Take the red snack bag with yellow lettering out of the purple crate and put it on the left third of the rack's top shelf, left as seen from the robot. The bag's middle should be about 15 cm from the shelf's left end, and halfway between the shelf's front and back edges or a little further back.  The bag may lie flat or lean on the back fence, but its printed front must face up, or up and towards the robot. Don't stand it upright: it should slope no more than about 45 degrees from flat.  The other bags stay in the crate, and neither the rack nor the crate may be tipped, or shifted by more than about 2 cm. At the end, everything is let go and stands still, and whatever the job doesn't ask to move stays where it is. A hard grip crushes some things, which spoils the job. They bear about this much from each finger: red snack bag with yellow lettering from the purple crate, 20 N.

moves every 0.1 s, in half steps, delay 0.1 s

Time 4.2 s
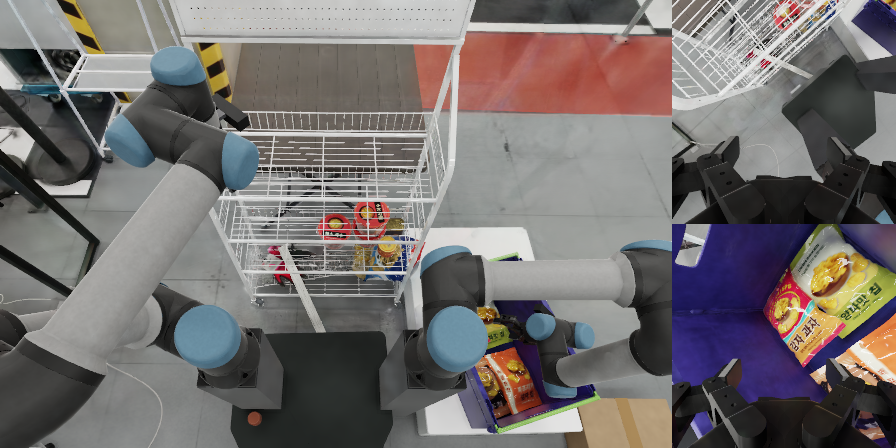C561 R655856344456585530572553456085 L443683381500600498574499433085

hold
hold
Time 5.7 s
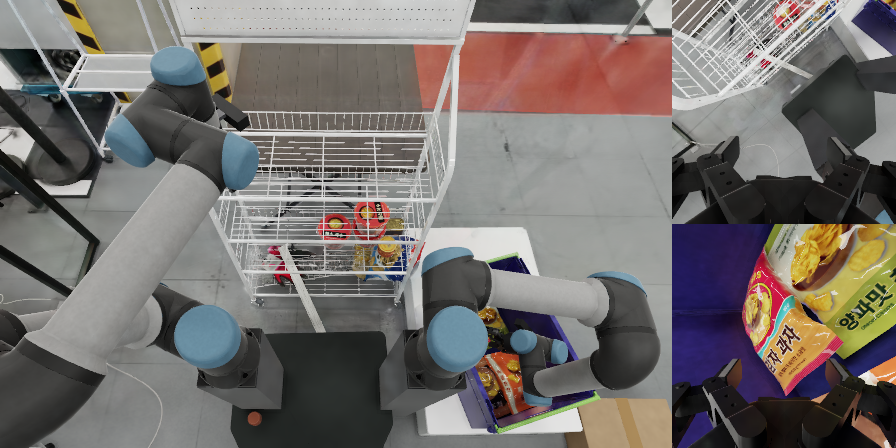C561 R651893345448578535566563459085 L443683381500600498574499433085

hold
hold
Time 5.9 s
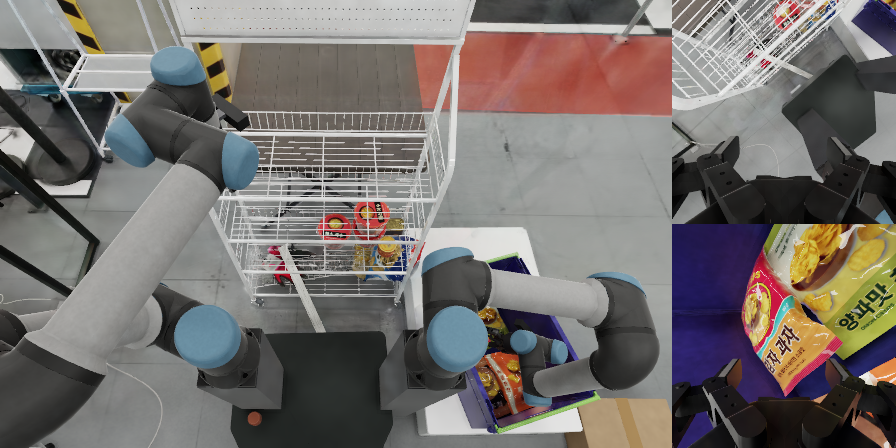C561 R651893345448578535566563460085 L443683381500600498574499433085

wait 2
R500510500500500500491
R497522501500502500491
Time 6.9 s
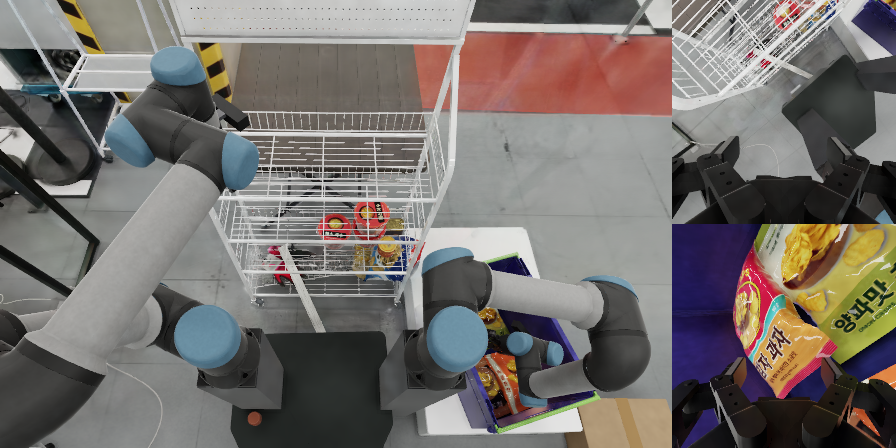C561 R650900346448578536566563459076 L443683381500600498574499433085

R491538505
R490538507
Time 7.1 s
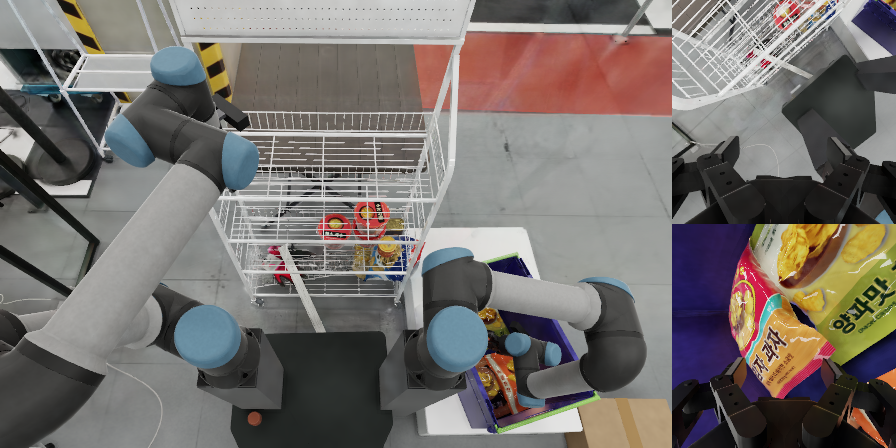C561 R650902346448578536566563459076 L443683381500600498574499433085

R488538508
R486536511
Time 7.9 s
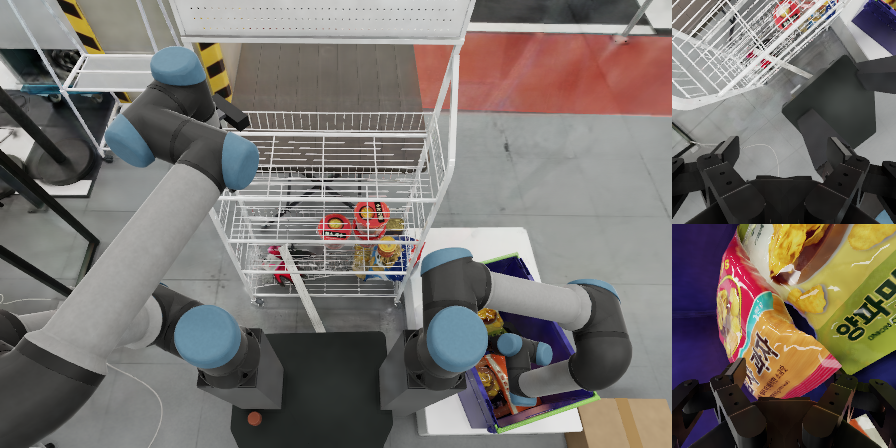C561 R647909348448578536566563459076 L443683381500600498574499433085

R487486509
R491478505
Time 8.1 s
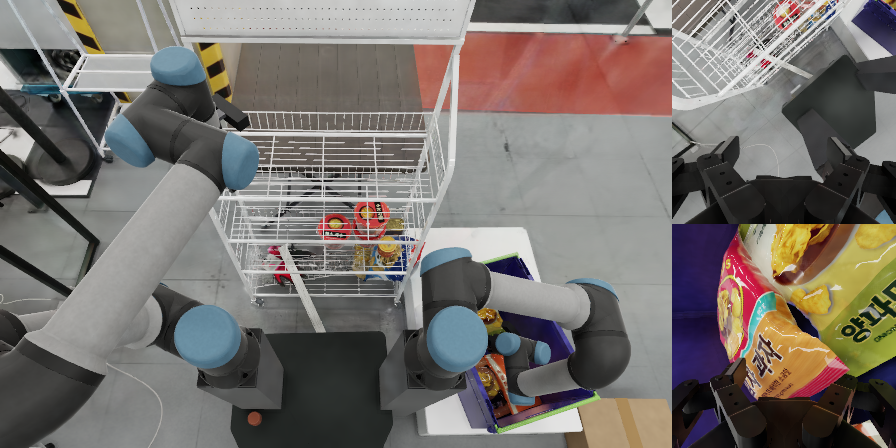C561 R646910349448578536566563459076 L443683381500600498574499433085

R499472502
R504468500499500502493
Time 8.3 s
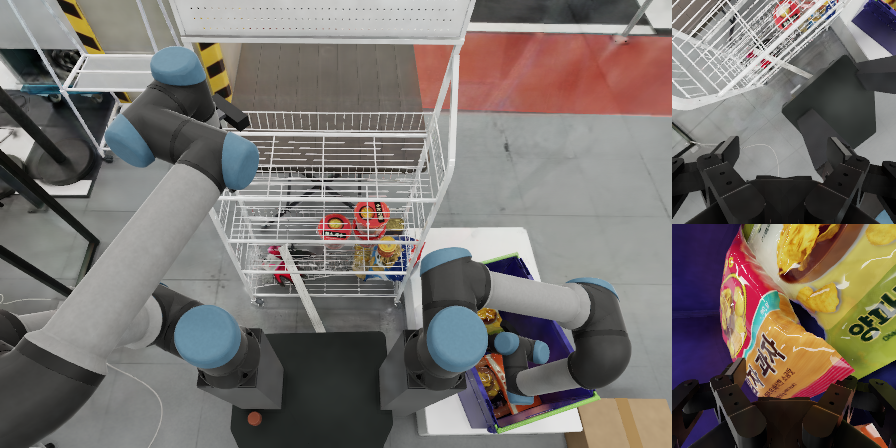C561 R644909349448577536566563459076 L443683381500600498574499433085

R507466499501500503493
R508464497503500503490
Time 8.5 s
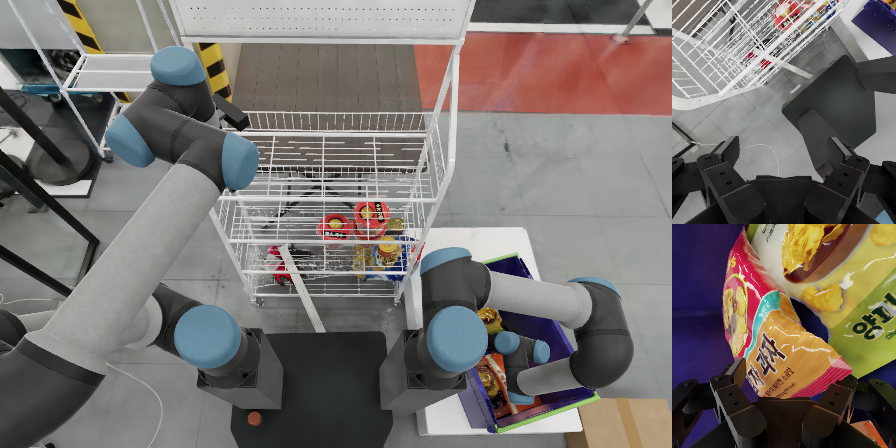C561 R644907349448577536565564459076 L443683381500600498574499433085

R508464497
R508464497505500504491
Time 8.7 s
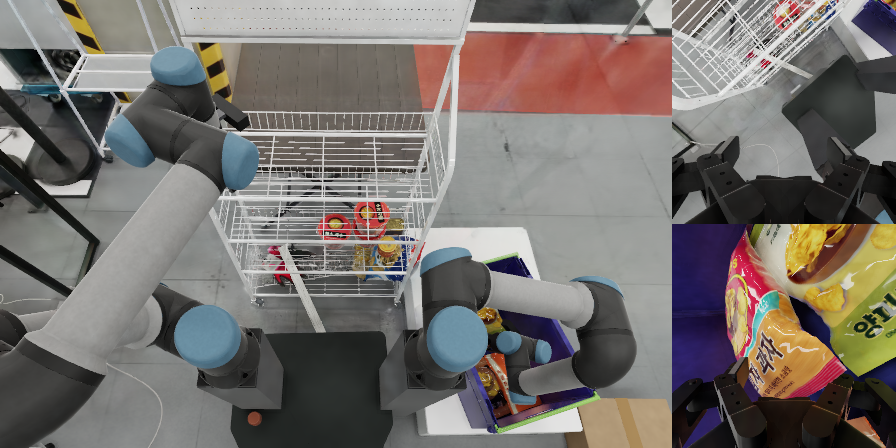C561 R644905349447577536565564459070 L443683381500600498574499433085

R508464497504500506493
R508464497504500506492
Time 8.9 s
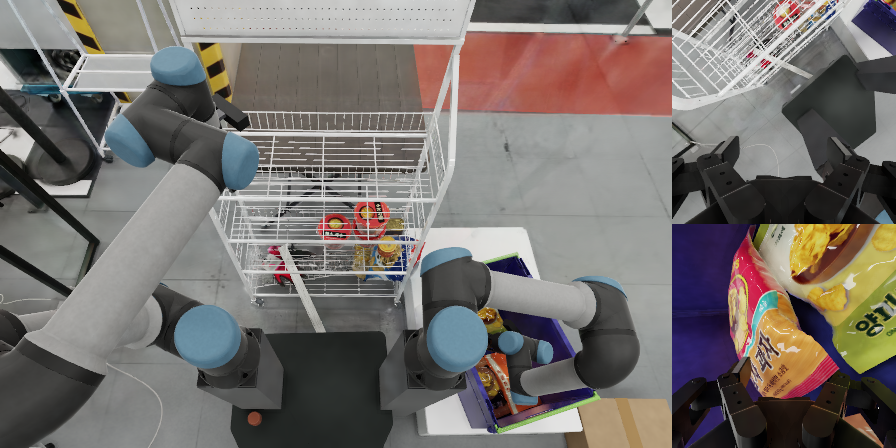C561 R644903349446576537564565460067 L443683381500600498574499433085

R507464499504500506493
R505464498504500506492
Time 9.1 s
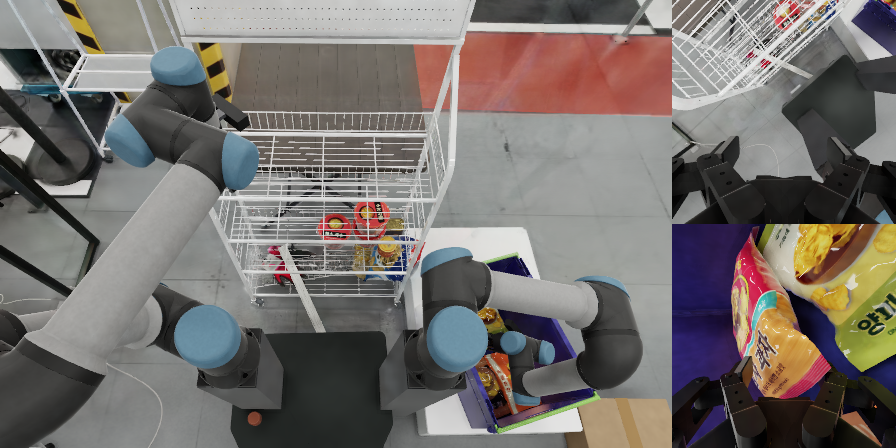C561 R645901348445575538563566460063 L443683381500600498574499433085

R505464498504500506493
R503464499504500506492
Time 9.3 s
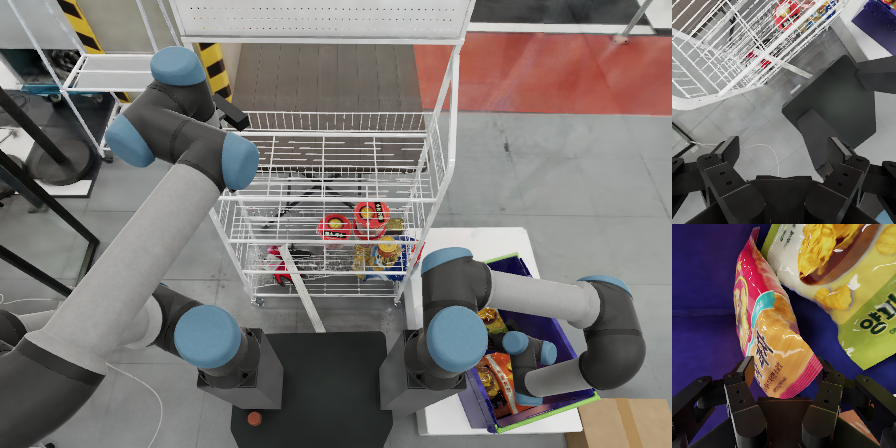C561 R645899348444574538562568461060 L443683381500600498574499433085

R503466499505500504493
R503466499505500504492
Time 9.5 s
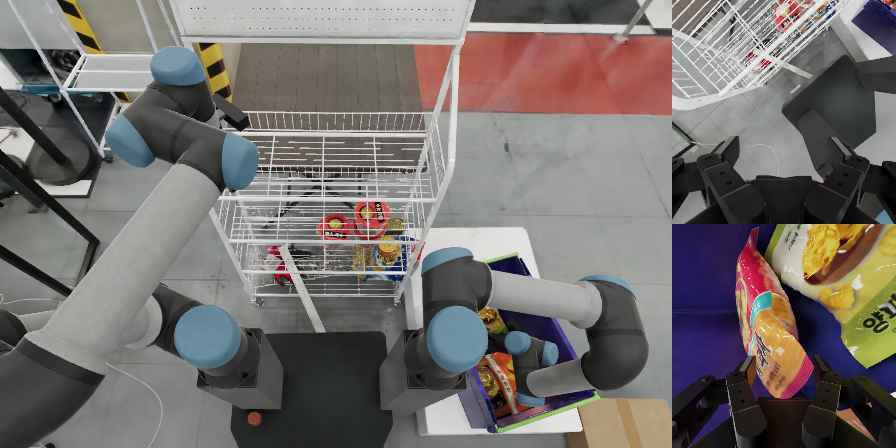C561 R644898348443573539561569461056 L443683381500600498574499433085

R502466501505500504493
R502466501504500506492
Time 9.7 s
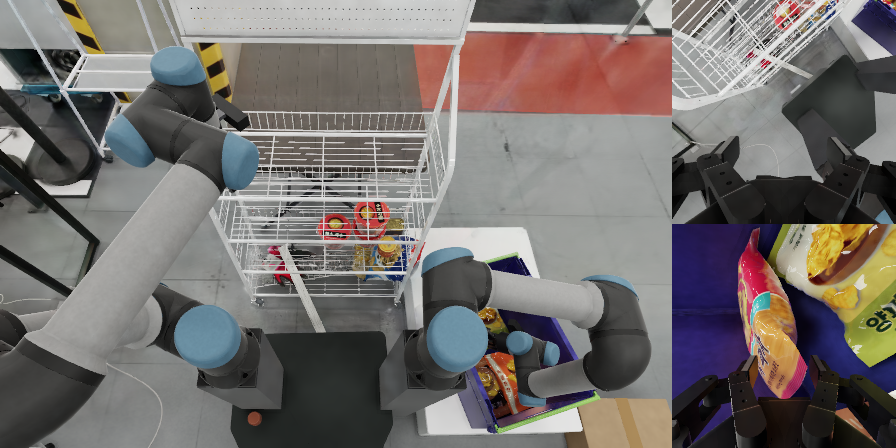C561 R644896348442572539561570462053 L443683381500600498574499433085

R501468503504500506493
R501468503504500506492
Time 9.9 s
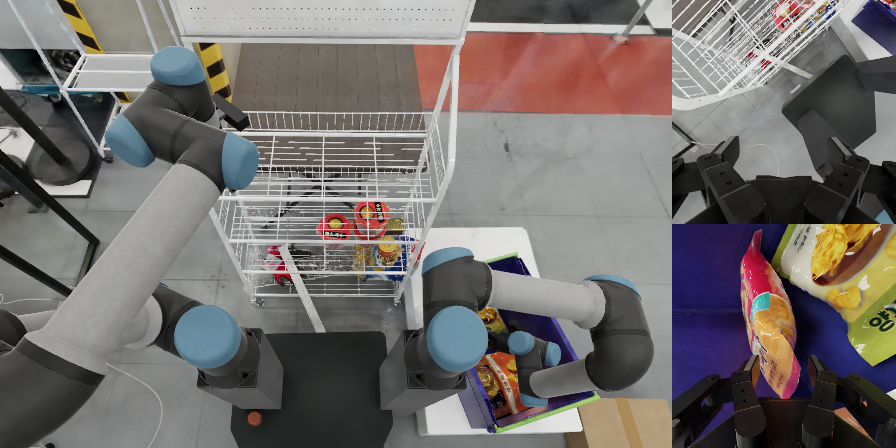C561 R644894348442571540560571463049 L443683381500600498574499433085

R501468503504500506493
R500468504504500506492
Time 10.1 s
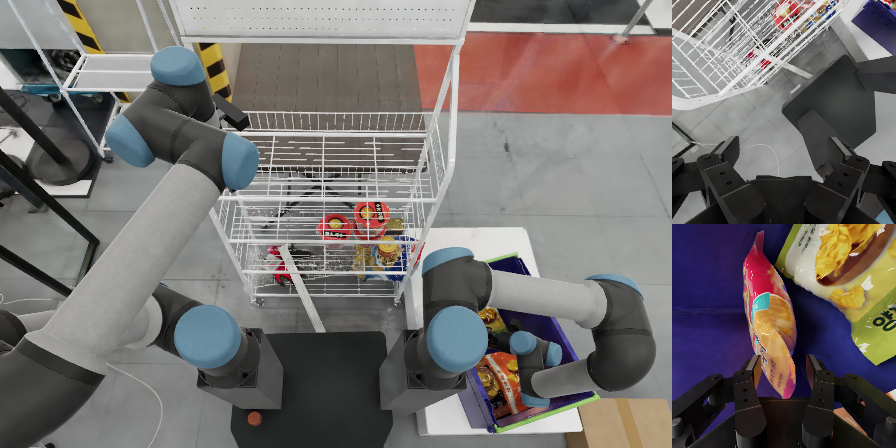C561 R644892348441569541559572463046 L443683381500600498574499433085

R500468504504500506493
R500476504
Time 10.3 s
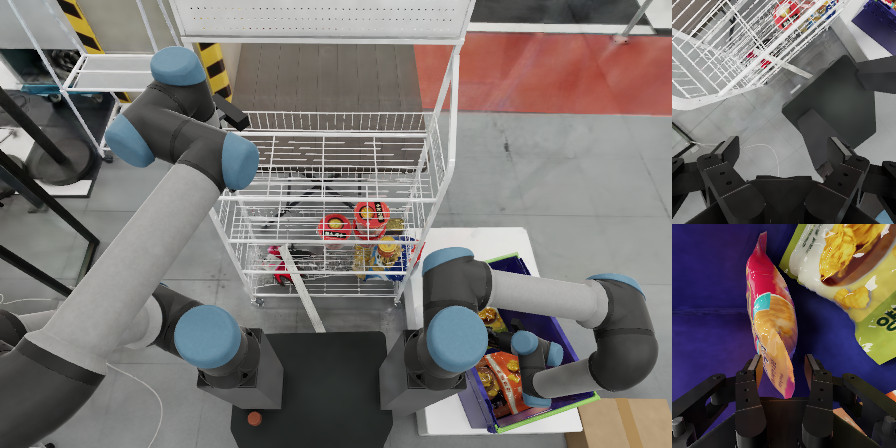C561 R644891349440568541558573464043 L443683381500600498574499433085

R501482503
R499488502
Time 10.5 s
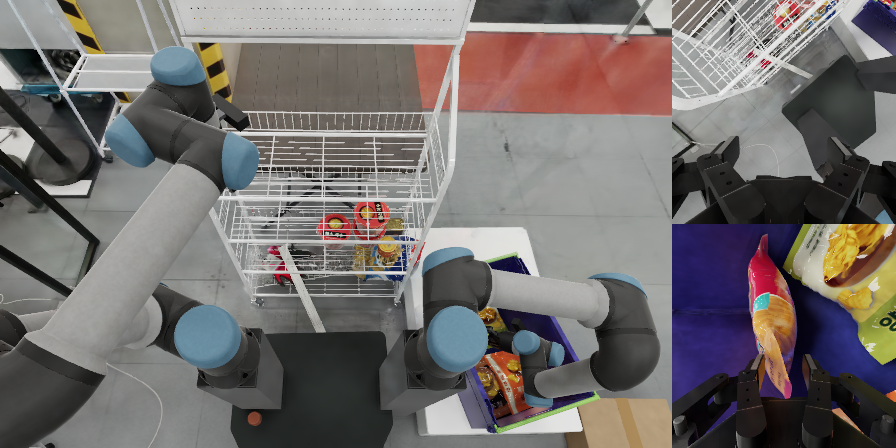C561 R644889349439567542557574464039 L443683381500600498574499433085

R500492500
R502494501
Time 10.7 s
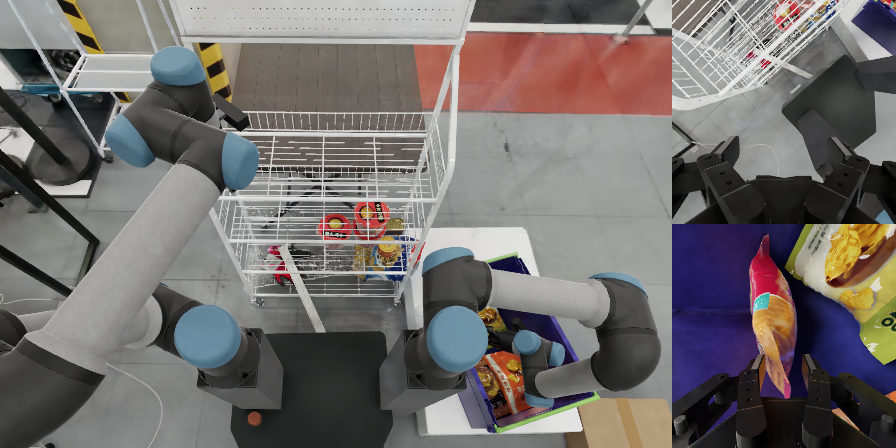C561 R644889349439567542557574464039 L443683381500600498574499433085

R502494501
R502496501
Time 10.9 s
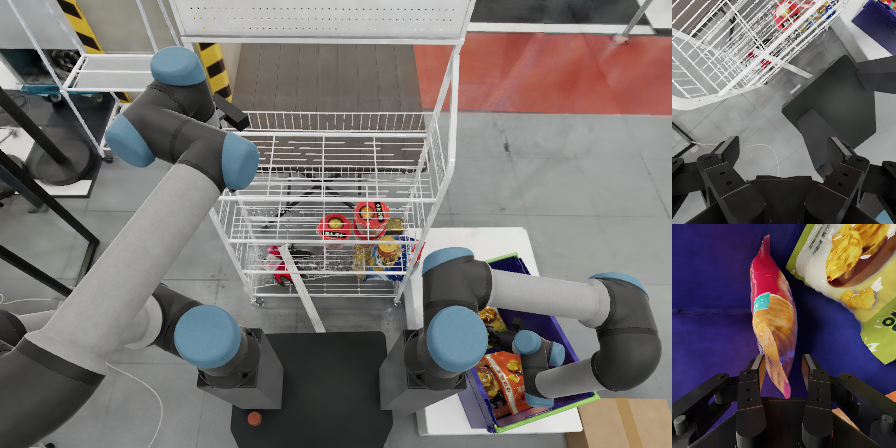C561 R644888349438567542557574465039 L443683381500600498574499433085

hold
hold
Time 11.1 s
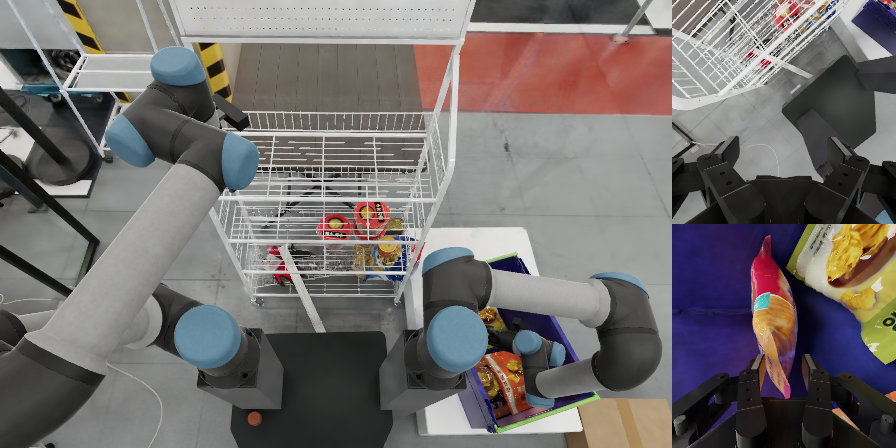C561 R644888349438567542557574465039 L443683381500600498574499433085

hold
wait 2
R502504501501500498488
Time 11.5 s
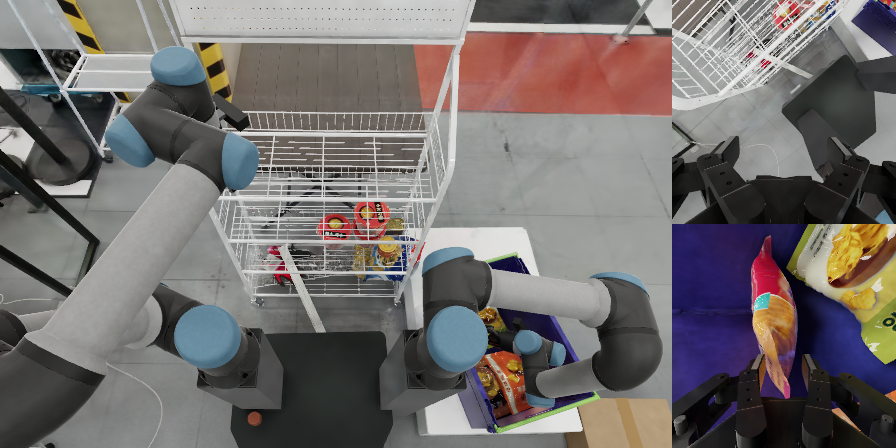C561 R644888349438567542557574465039 L443683381500600498574499433085

R503506499501500498488
R503506499501500498488
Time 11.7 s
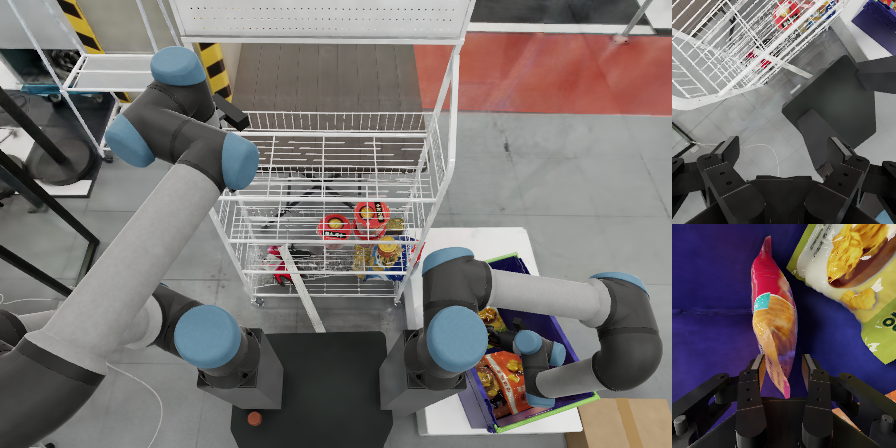C561 R644888349438567542557574465039 L443683381500600498574499433085

R503508497
R501508498
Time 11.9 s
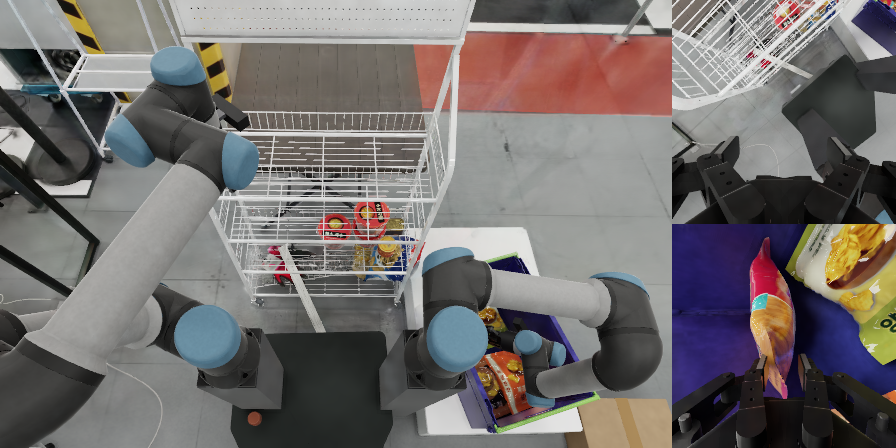C561 R645888349439567542557574465029 L443683381500600498574499433085

R499508497
R498506499
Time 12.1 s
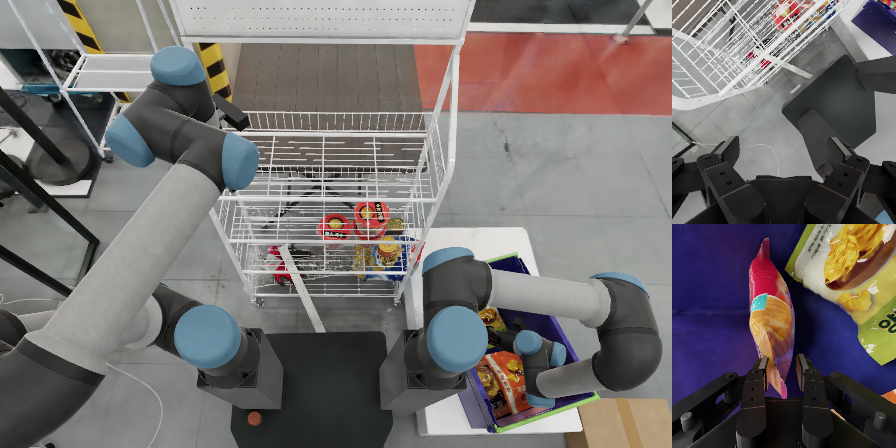C561 R645888349439567542557574465027 L443683381500600498574499433085

R496506498
R496504498
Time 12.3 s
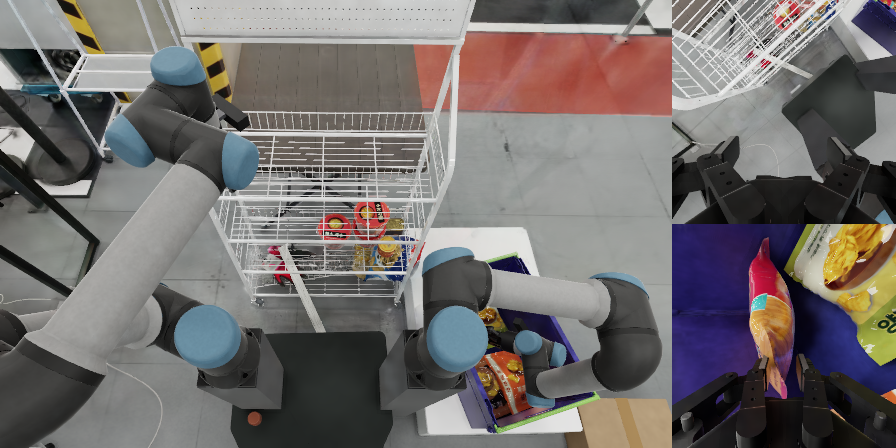C561 R645889349439567542557574465027 L443683381500600498574499433085

R496504498
R496502498
hold
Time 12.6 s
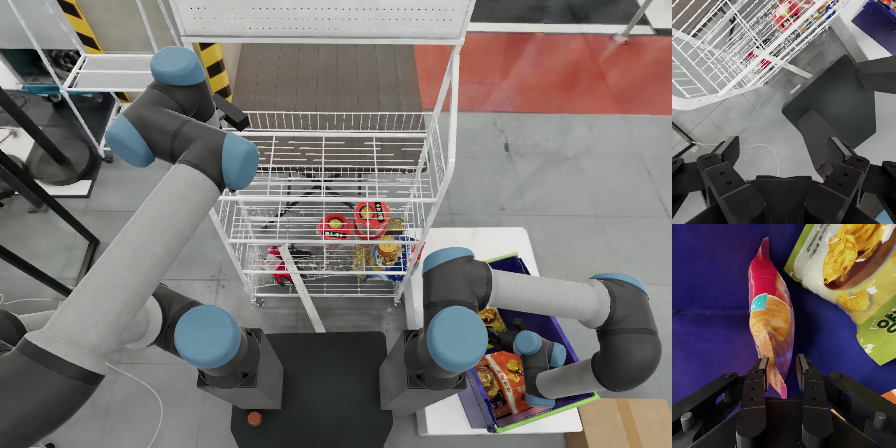C561 R645889349439567542557574465027 L443683381500600498574499433085

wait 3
R503490497
R507478494
R510476493
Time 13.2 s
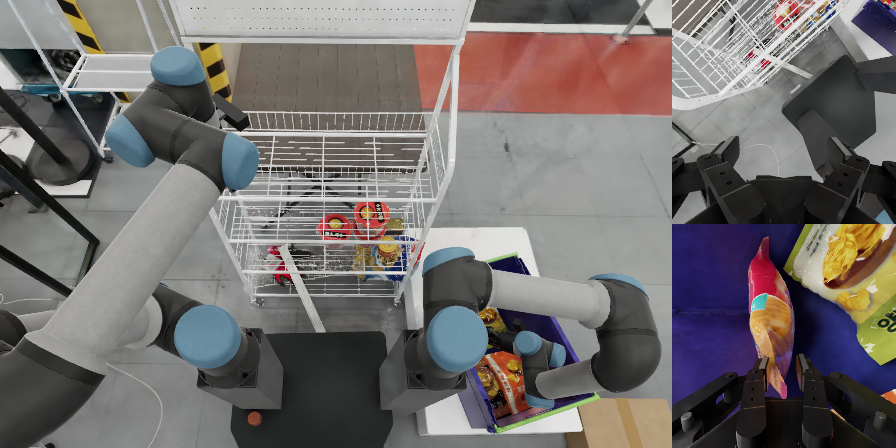C561 R645889349439567542557574465027 L443683381500600498574499433085

R515468491
R518464490
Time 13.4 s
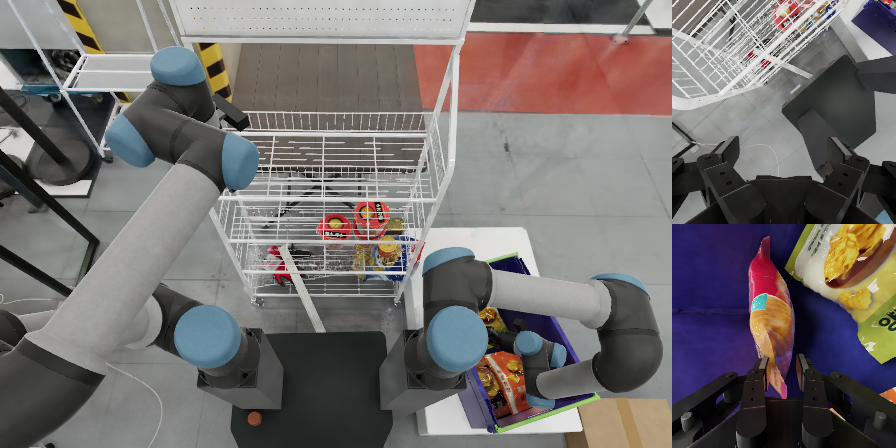C561 R645888348439567542557574465027 L443683381500600498574499433085

R517470492
R514476493
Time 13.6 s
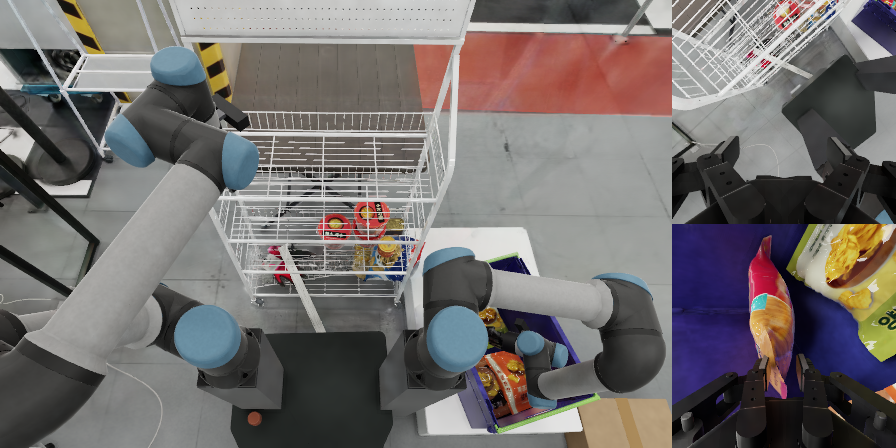C561 R645886348439567542557574465027 L443683381500600498574499433085

R513484495
R512490497
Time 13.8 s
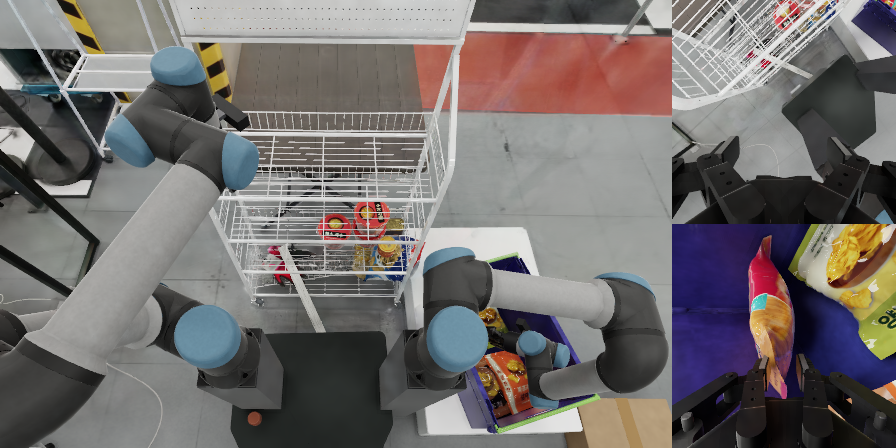C561 R646885347439567542557575465027 L443683381500600498574499433085

R512492497
R510494498
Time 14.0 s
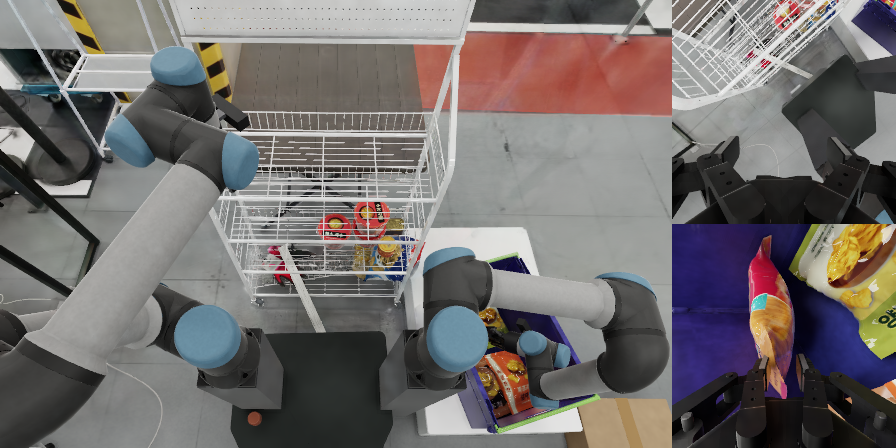C561 R646884347438567542557575465027 L443683381500600498574499433085

R510494498
R507496499
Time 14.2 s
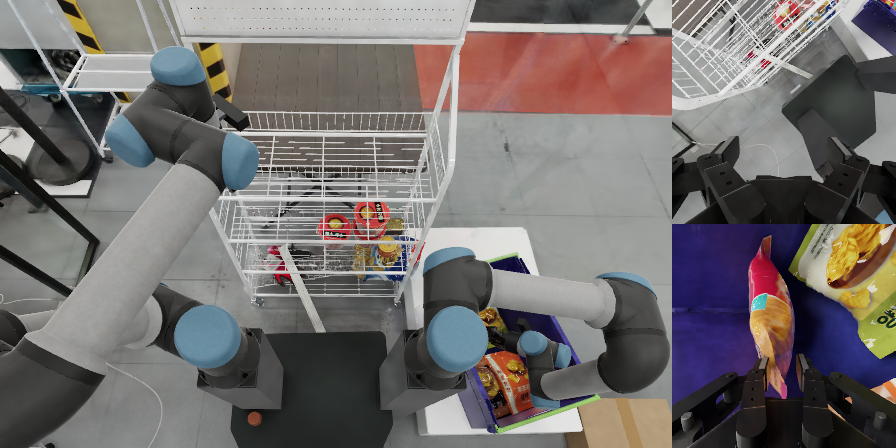C561 R646884347439567542557574465027 L443683381500600498574499433085

R505498498
hold
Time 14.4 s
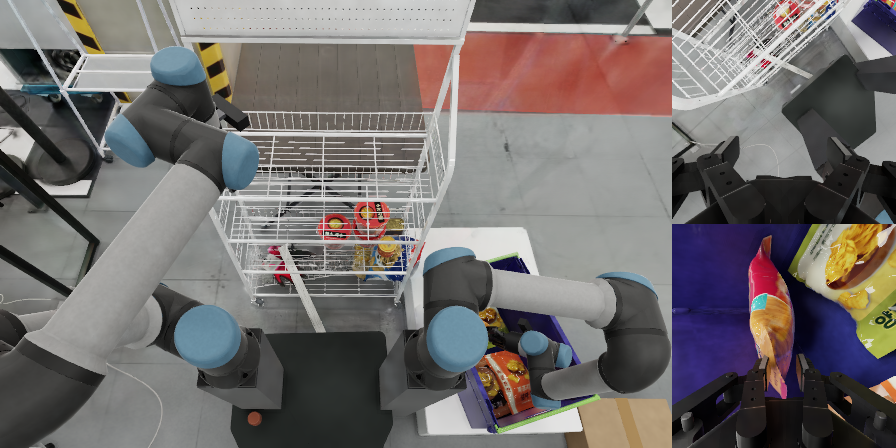C561 R647884347439567542557574465027 L443683381500600498574499433085

hold
hold
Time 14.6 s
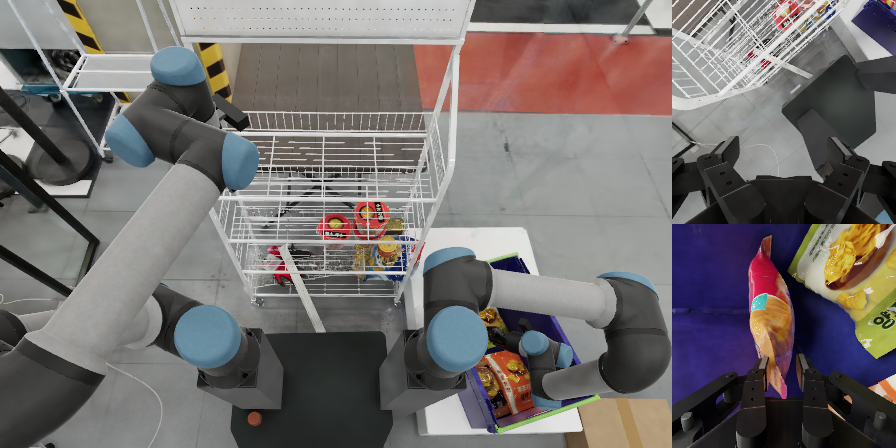C561 R647883347439567542557574465027 L443683381500600498574499433085

hold
R502494501
R513474500496498498500
R530444496493496492500
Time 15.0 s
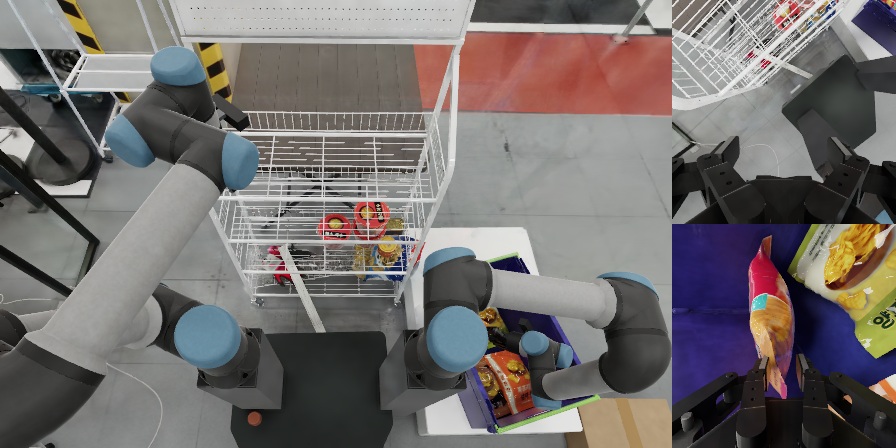C561 R647883347439567542557574465027 L443683381500600498574499433085

R547406493486496487500
R562366493482494481500
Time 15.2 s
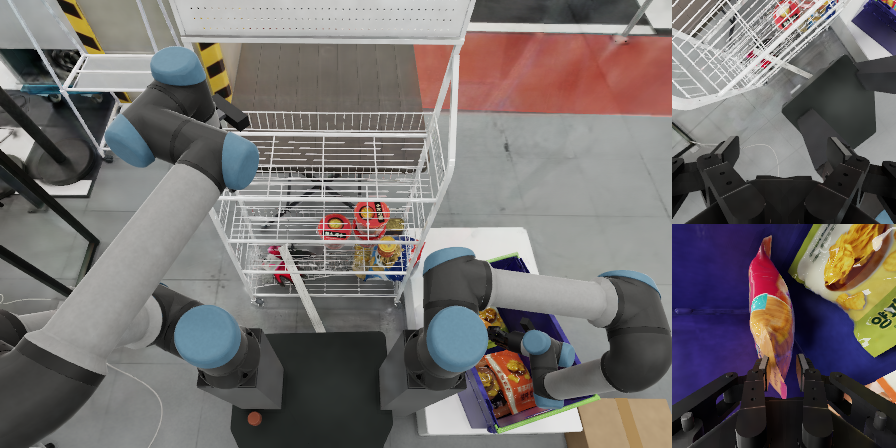C561 R649881347439568541558573464027 L443683381500600498574499433085

R570326492477494474500
R571292493475494469500
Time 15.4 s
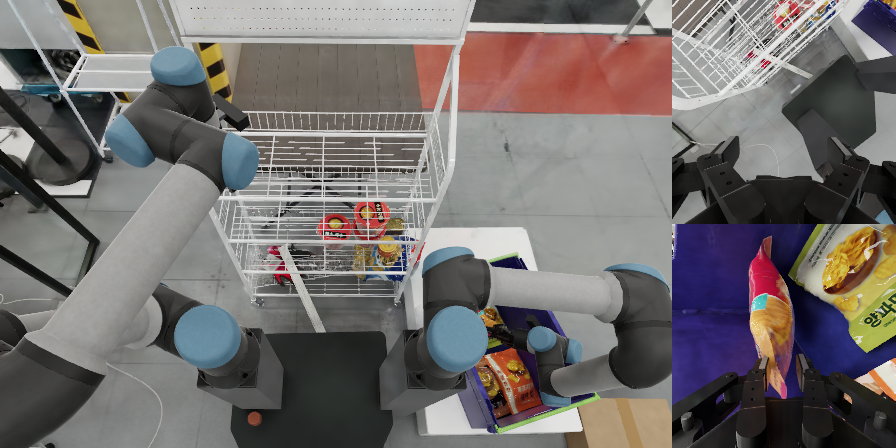C561 R652873346441572538561570463027 L443683381500600498574499433085

R563262496470494464500
R549242498470494460500
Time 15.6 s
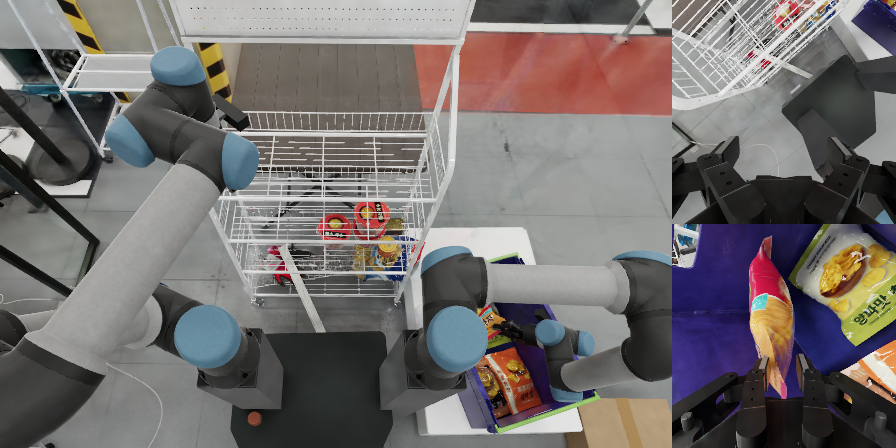C561 R657862345445577533566564460027 L443683381500600498574499433085

R533296500475496469500
R515290500476498467500
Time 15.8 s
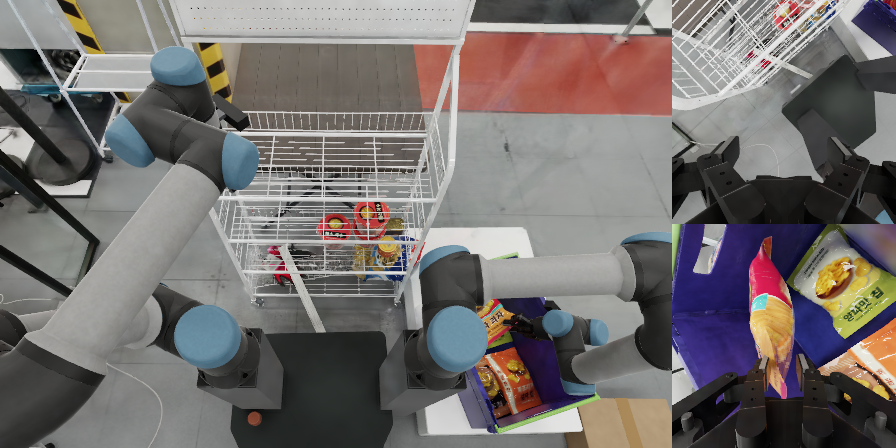C561 R661847345451583528571556457027 L443683381500600498574499433085

R497284501475498464500
R479268502475500460500
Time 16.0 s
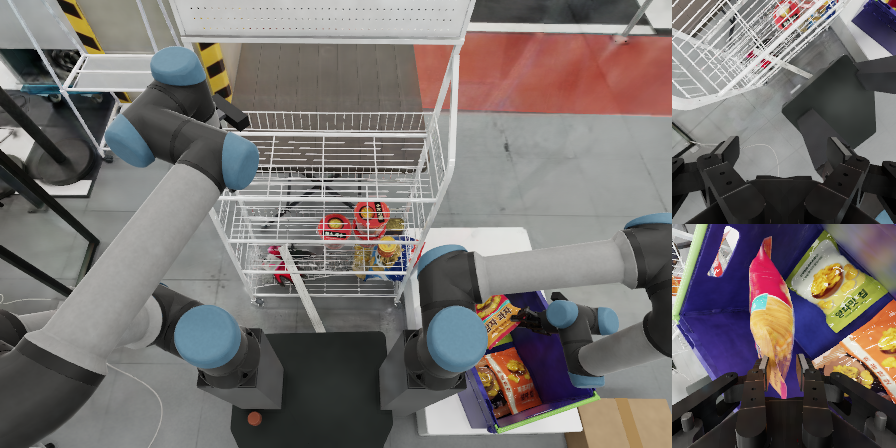C561 R662834345457587523575549455027 L443683381500600498574499433085

R462262502474500455500
R445270501476502456500
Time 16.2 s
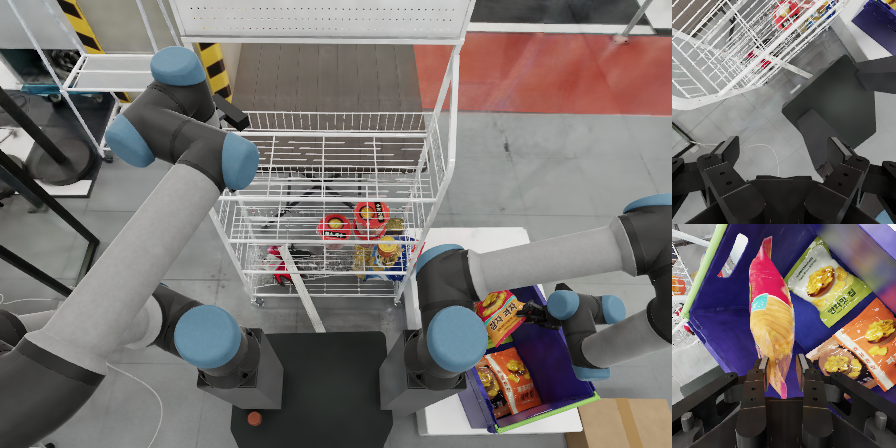C561 R661821345464591518578540453027 L443683381500600498574499433085

R432290500478504457500
R425316496481504460500
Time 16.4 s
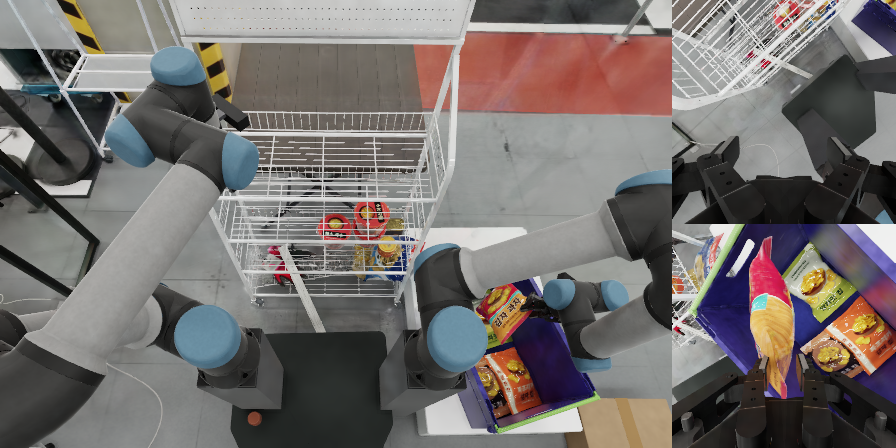C561 R659806345473595513582530451027 L443683381500600498574499433085

R426346494485504465500
R434380494487504470500
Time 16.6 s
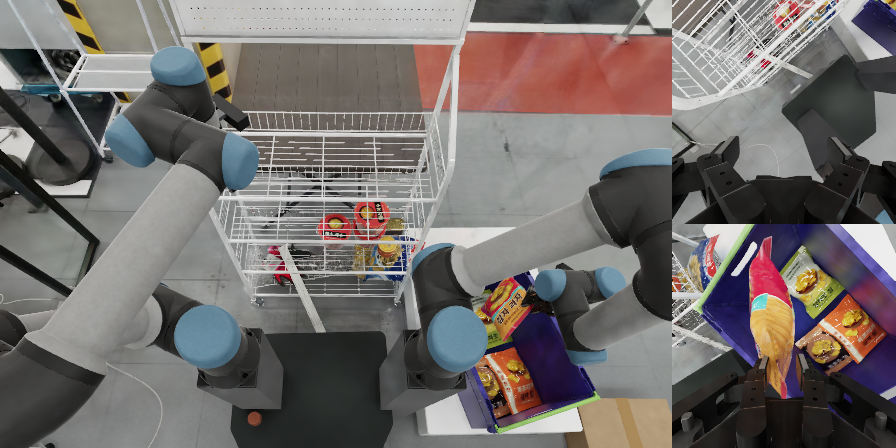C561 R654795345481598509583521449027 L443683381500600498574499433085

R449416496492504479500
R466448498496502485500
